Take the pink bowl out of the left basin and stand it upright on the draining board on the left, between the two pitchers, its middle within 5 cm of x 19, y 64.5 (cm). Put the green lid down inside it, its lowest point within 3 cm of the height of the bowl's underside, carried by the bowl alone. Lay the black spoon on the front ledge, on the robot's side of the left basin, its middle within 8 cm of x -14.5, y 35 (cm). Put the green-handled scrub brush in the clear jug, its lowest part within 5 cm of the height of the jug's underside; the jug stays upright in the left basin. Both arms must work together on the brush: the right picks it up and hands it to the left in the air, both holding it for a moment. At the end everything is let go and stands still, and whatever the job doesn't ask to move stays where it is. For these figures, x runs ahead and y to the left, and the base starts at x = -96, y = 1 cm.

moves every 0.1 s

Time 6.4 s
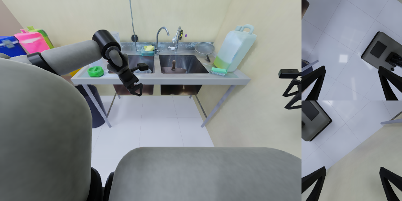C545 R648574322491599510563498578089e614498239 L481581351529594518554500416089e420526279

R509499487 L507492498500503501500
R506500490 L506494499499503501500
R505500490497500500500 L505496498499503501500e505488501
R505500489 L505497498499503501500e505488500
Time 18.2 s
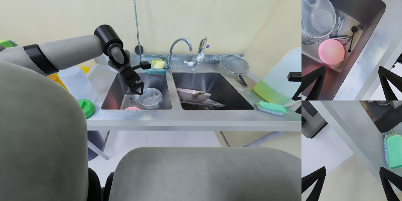C545 R651576317492599508565500576089e611499237 L482581352529594516548500412089e419524282

B519505500
B519505500
B519505500
B518506500
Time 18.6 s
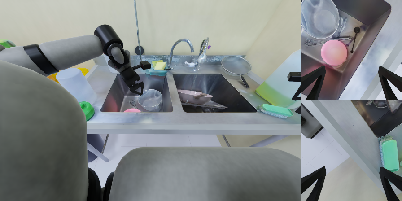C546 R652573318492599508565500576089e612496238 L484578353529594515548500412089e421521283

B518506500
B518506500
B519505500
B519505500
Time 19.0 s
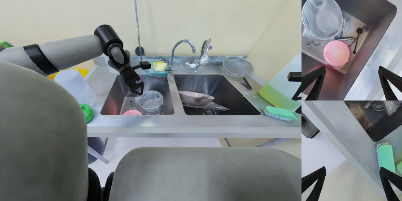C546 R649578317492599507563500577089e610501237 L480583350529594516549500413089e418526279

B519505500
B519505500
B519505500
B519505500
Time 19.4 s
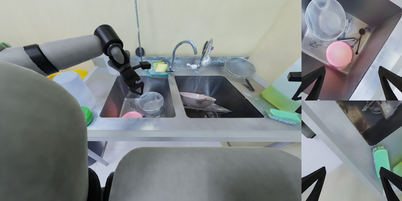C546 R651579317492599508564500577089e612502237 L482584351529594516549500413089e420527280

B519505500
B519505500
B519505500
B519505500
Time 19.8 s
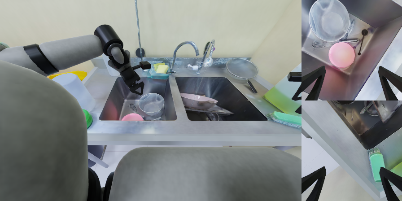C546 R653579312492599507564500577089e614502232 L484584345529594516549500413089e421527275

B519505500
B519505500
B519506500
B519506500
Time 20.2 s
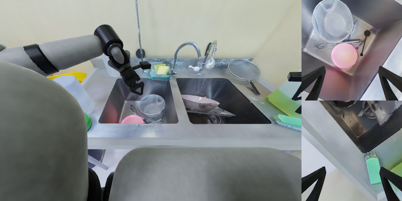C546 R650575318492599508564500577089e610498238 L481580352529594516548500412089e418522283

B519506500
B519505500
B519505500
B519505500
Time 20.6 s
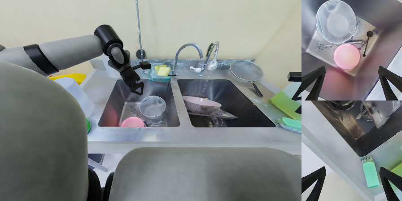C546 R654575315492599508564500577089e614499236 L485581349529594516549500413089e422523279

B518505500
B519505500
B519505500
B519505500
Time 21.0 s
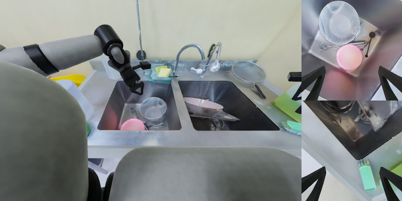C545 R652574315492599508565500576089e612497236 L483579350529594515548500412089e420521281

B519505500
B519505500
B519505500
B519506500
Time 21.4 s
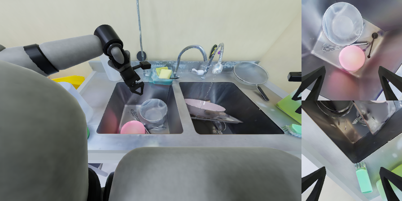C546 R652576314492599508564500577089e612500235 L483582349529594516548500413089e421524279

B519506500
B519506500
B514504500
B509503500
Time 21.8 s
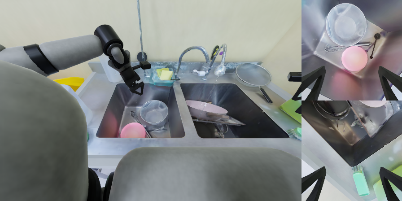C546 R649577313492599508565500576089e609500234 L481582349529594515548500412089e418524280

hold
hold
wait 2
L497514501500498504486
L494529502500496508486
